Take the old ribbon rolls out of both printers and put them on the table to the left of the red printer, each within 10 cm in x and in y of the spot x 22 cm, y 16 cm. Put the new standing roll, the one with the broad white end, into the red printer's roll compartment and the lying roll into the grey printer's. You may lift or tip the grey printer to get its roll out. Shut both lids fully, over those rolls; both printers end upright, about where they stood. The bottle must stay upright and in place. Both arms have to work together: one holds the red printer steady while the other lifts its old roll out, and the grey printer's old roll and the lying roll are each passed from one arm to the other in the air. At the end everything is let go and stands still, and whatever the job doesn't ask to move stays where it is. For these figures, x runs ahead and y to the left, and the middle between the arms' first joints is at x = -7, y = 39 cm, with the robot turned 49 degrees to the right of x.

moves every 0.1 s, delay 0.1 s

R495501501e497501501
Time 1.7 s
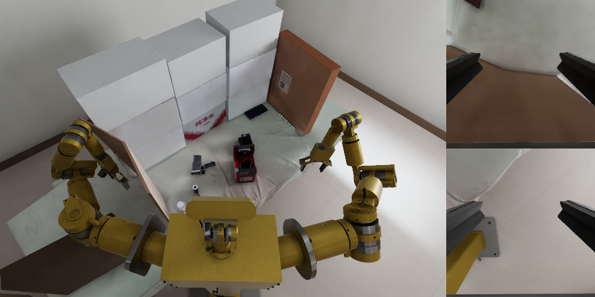C556 R615782403499600498600501497090e649730366 L377754371503600491419508559092e332709366

R483505505501501500500e489502505 L501499502
R464509511e478504509 L501499502
R447512514503500500500e467503513
R432511516506500500500e458502515
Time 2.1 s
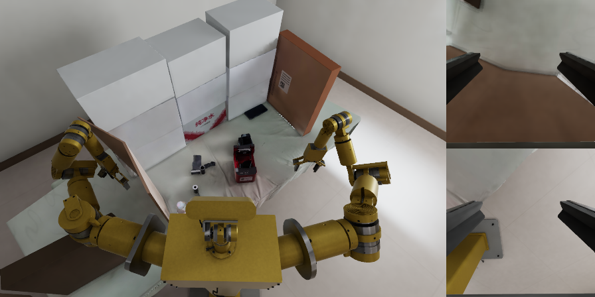C556 R605786405499600499600501495090e642731368 L377754371503600491419508559092e332709366

R422508517508498500500e450499516
R414504518510497499500e445493516
R411499517513496498500e441487515
R410491515516494499500e441483512
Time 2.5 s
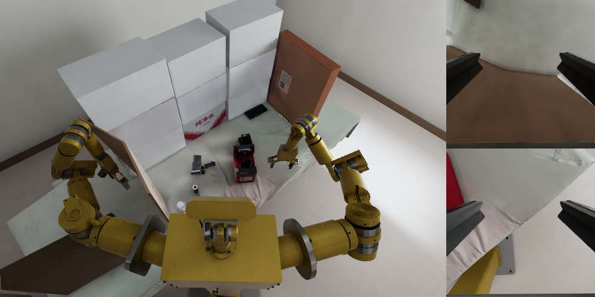C556 R573790414501599513600500495090e623730374 L377754371503600491419508559092e332709366

R413485513518494500500e443480508
R420481512519494500500e447478505
R428478509518493500500e453477502
R440478506516493500500e461479500
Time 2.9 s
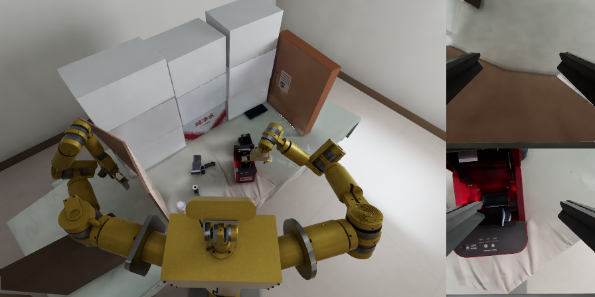C556 R538785421500592538600500501090e601723378 L377754371503600491419508559092e332709366

R455481504512494501500e471484499
R473488501507496501500e484490499
R490494500503499500500e493495499
R499498500
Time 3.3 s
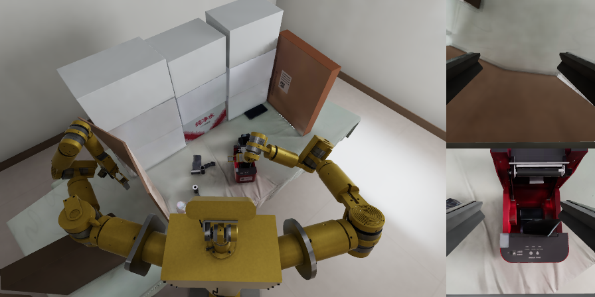C556 R523779423496586551600500508090e591717378 L377754371503600491419508559092e332709366

hold
hold
hold
R500499500500500500460 L500500500500500500460
R500499500500500500460 L500500500500500500460
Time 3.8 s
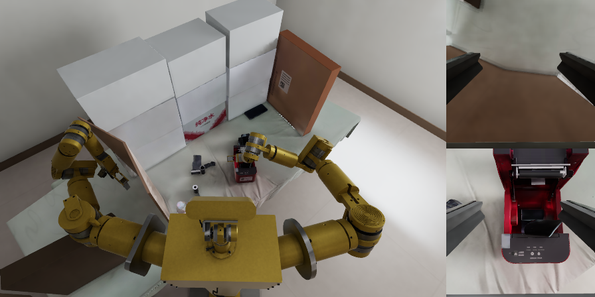C556 R522779423496586552600500508085e590717378 L377754371503600491419508559087e332709366

R500499500500500500460 L500500500500500500465
R500500500500500500476 L500500500500500500485
R500500500500500500492
hold
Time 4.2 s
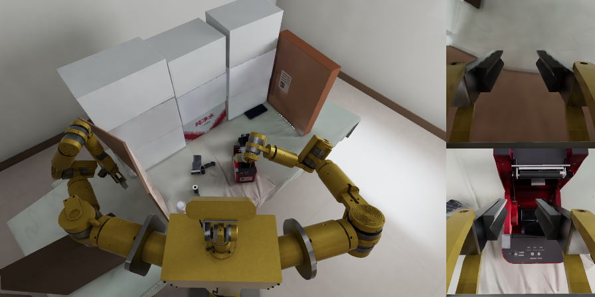C556 R522779423496585552600500508037e590717378 L377754371503600491419508559045e332709366

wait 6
R494511501e496505497
R484536504497500500500e489515492
R479555503494500499500e483521487
R486548499495501499500e486518488
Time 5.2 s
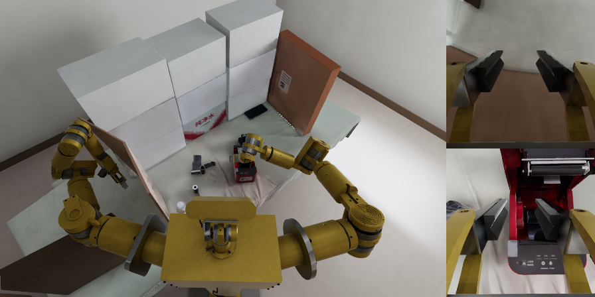C556 R518787426496586550600500507037e588720376 L377754371503600491419508559045e332709366

R494522496e493509494
R498505497
hold
hold
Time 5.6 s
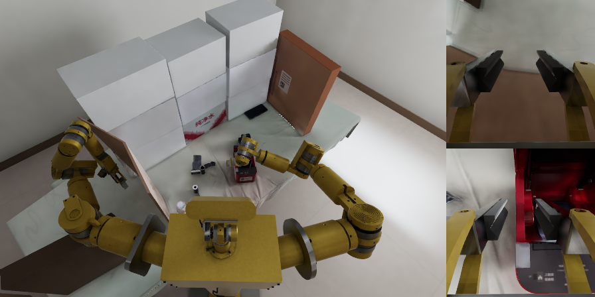C556 R515796425497588548600500507037e585724374 L377754371503600491419508559045e332709366

hold
R500500500500500500463
R500500500500500500463
R500500500500500500476
R500500500500500500490
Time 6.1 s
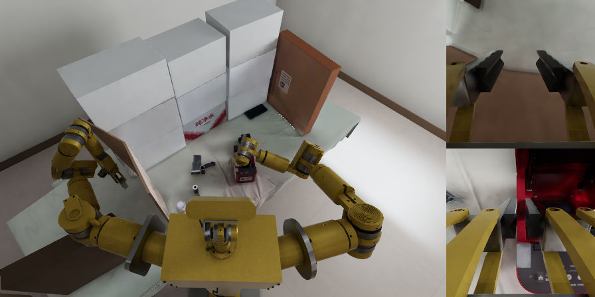C556 R515796425497588548600500507010e585724374 L377754371503600491419508559045e332709366

R500500500500500500490
R500500500500500500490
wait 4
R494500492500492500490e507501502
R484500474499476500490e519504505
R486500470499474499490e522504505
R497501486500489500490e511502502
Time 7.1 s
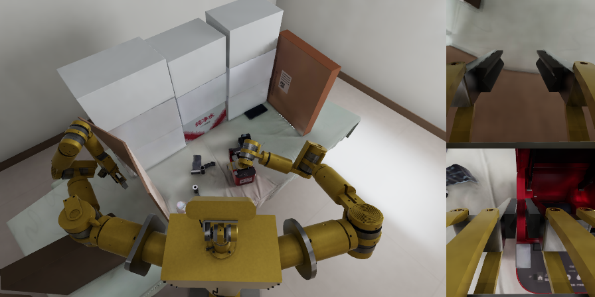C556 R510796418487588545596500529010e588725375 L377754371503600491419508559045e332709366

R501500498
hold
hold
hold
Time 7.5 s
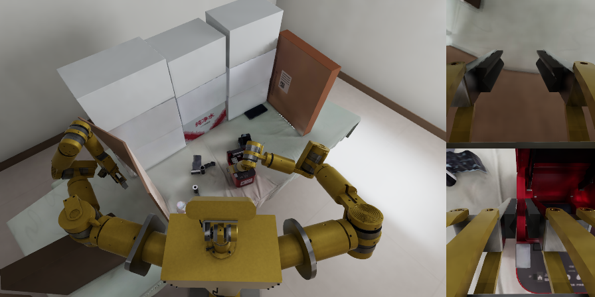C556 R509796415484588544594500535010e591725375 L377754371503600491419508559045e332709366

R500500500500500500527
R500500500500500500527
R500500500500500500522
R500500500500500500505
hold
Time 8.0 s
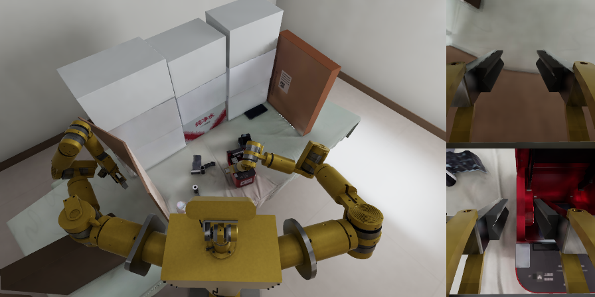C556 R509796415484588544594500535035e591725375 L377754371503600491419508559045e332709366

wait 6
R501482495e497491503
R505448485e494474509
R505441484e494469509
R501468495e496483505
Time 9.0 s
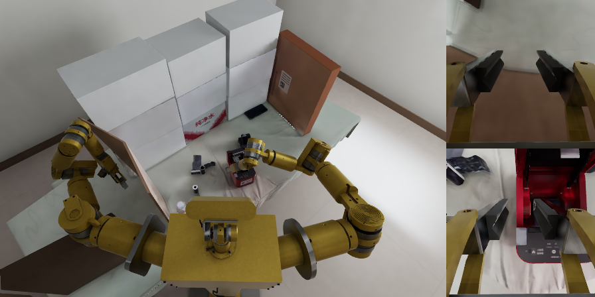C556 R511785411484589543594500534035e591721377 L377754371503600491419508559045e332709366

R499491501
hold
hold
hold
R500500500499500500479
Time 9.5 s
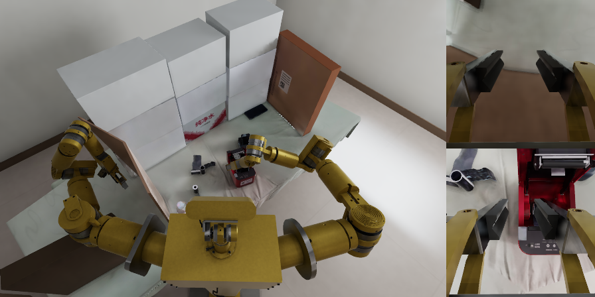C556 R511779410483588544594500535035e590716378 L377754371503600491419508559045e332709366

R500500500499500500479
R500500500500501500487
hold
hold
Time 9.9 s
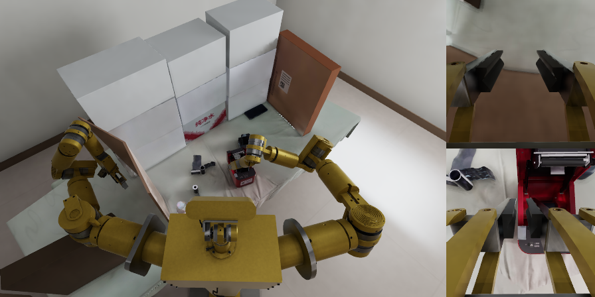C556 R511779410484588544594500534013e590716378 L377754371503600491419508559045e332709366

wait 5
Re500499500
R500500501500502501500e500498501
R501499502500505502500e501498501
R502499502499507503500e503497502
R501499502499509505500e505495503
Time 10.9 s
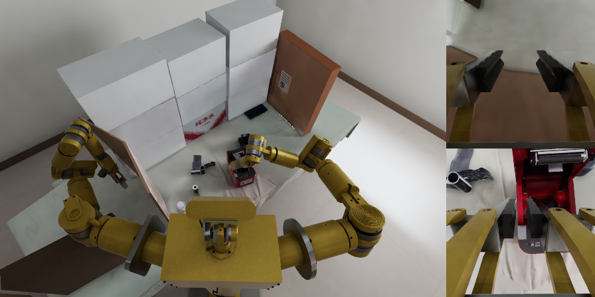C556 R512779410484589544596502529013e590716378 L377754371503600491419508559045e332709366

R502499503499511506500e506494503
R504498504498513507500e507493504
R504498505498514508500e508491504
R504498505498515508500e508490504
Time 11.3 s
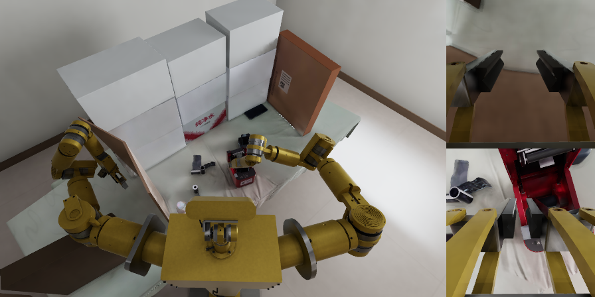C556 R513779411484588544599513511013e592714379 L377754371503600491419508559045e332709366

R506498505498517509500e508490504
R506498505498518510500e509490504
R507498505497518509500e508489504
R507498506497519509500e508488503
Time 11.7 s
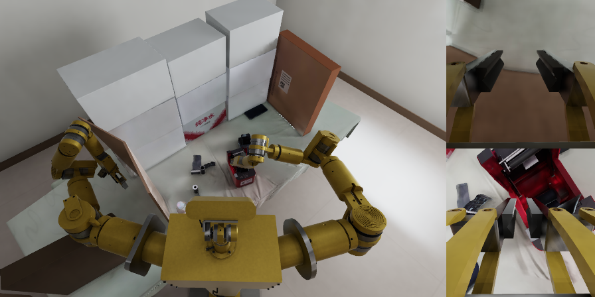C556 R514779412483588545595527484013e596710381 L377754371503600491419508559045e332709366

R507498506497519510500e509488503
R508498505497519510500e511489503
R509498505497519510500e510489503
R508499504497519510500e510489503
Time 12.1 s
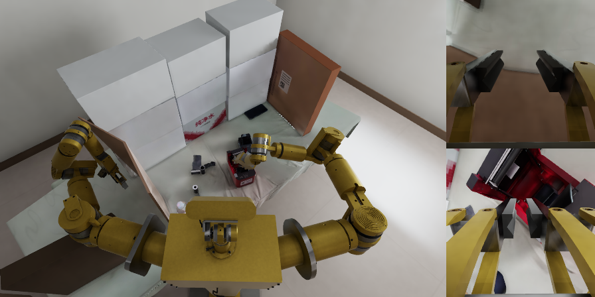C556 R517778414483587546581539456013e599705382 L377754371503600491419508559045e332709366

R509499504496519510500e509489502
R508499504496517509500e509489502
R508499505497517508500e508490502
R508499504498516508500e507490501
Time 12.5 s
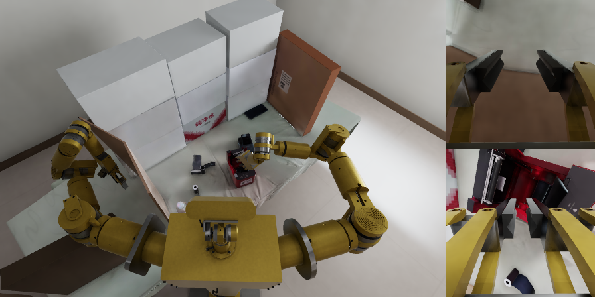C556 R520778415483587545559546433013e603701383 L377754371503600491419508559045e332709366

R507499503498514507500e508491501
R507499503497512506500e507493501
R506499502498511506500e507494501
R506499503499509504500e505495501
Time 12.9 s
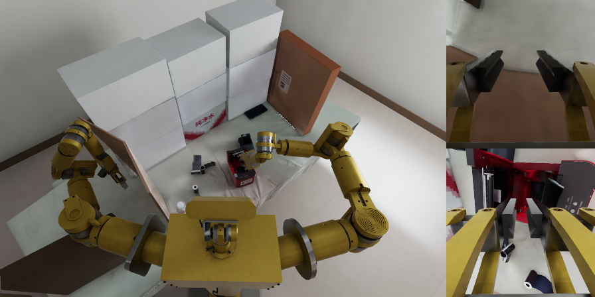C556 R523778416483587546538548421013e605698383 L377754371503600491419508559045e332709366

R504500502499506503500e503496500
R502500501499504502500e503497500
Re501498500
hold
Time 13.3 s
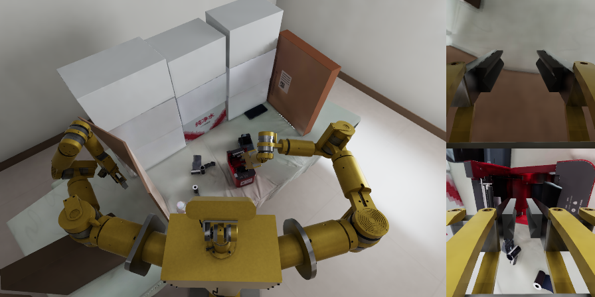C556 R524778416483587546531549418013e606696384 L377754371503600491419508559045e332709366

hold
hold
hold
L502496501501499498500e498497498
L508485502502497493500e491490494
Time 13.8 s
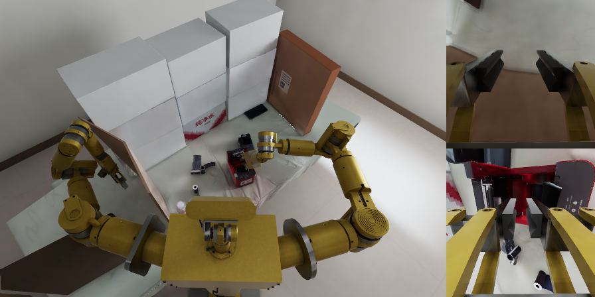C556 R524778416484587546530549418013e606696384 L377754371504600492419508558045e332708365

L516469503504495487500e483481487
L522452504506494481500e476475479
L527435503509493474500e472476470
L530420501512492469500e470481463
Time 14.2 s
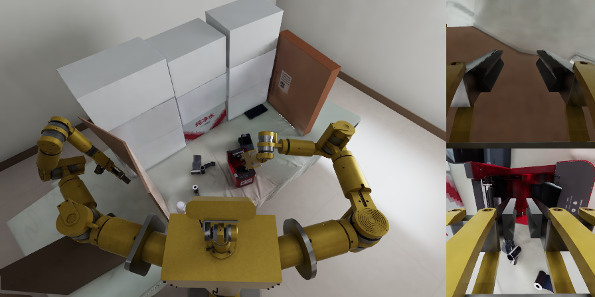C556 R524778416484587546530549418013e606696384 L386738371528596498420524554045e325701359

L530407495514494465500e471489458
L525397488516496462500e475499456
L515394480517497462500e479508458
L505398472517499465500e485514464
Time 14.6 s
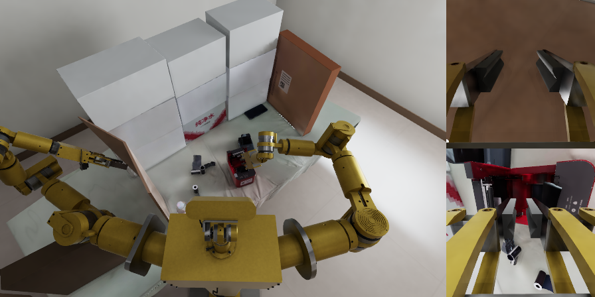C556 R524778416484587546530549418013e606696384 L400698367572567516438554557045e314698343

L497412467516501470500e491516472
L492433470513502477500e495516480
L492462480508501486500e498511488
L496485492503500494500e499506495
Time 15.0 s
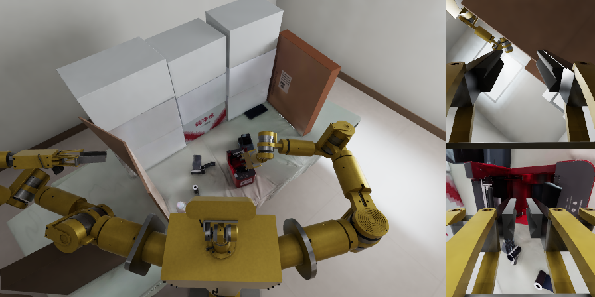C556 R524778416484587546530549418013e606696384 L399665354592530524462562569045e309703332

L499498499
hold
hold
hold
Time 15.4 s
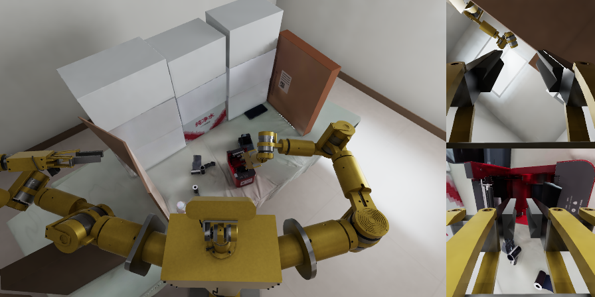C556 R524778416484587546530549418013e606696384 L398663353593526524464562570045e309704331

L502499503e500498502
L507497510498499501500e501493506
L514496520494498501500e503486511
L521492529492498501500e504480516
L529495538490497503500e507473520
